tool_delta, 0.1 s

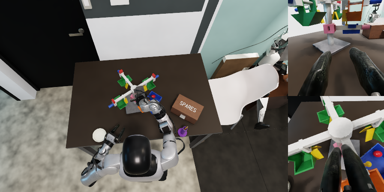R -40 977 504, -32 63 71, 92 2 39, 0. L -144 1096 328, 53 1 85, 85 0 -53, 30. Camera 1198, 1 89 45, 100 -1 0

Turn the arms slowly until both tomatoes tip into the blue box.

R496519505495498503500 L500500500500500500499
